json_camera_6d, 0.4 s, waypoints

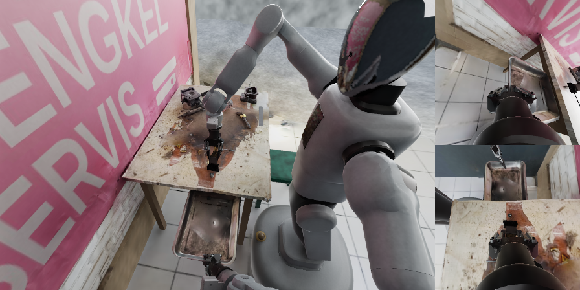R -20 69 1009, -4 86 51, -99 -11 12, 40. L -52 441 800, -41 13 90, 13 -97 20, 12. Camera 803, 0 -72 -69
{"right": {"position": [-0.020, 0.069, 1.009], "rotation": [-0.158, 0.500, -0.851, -0.987, -0.111, 0.118], "gripper": 0.040}, "left": {"position": [-0.052, 0.441, 0.800], "rotation": [-0.901, -0.194, -0.387, 0.126, -0.973, 0.195], "gripper": 0.012}}

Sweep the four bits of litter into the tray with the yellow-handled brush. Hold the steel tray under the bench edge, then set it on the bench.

{"right": {"position": [-0.026, 0.101, 0.994], "rotation": [-0.157, 0.499, -0.852, -0.987, -0.111, 0.117], "gripper": 0.000}, "left": {"position": [-0.053, 0.441, 0.800], "rotation": [-0.901, -0.194, -0.388, 0.126, -0.973, 0.195], "gripper": 0.000}}
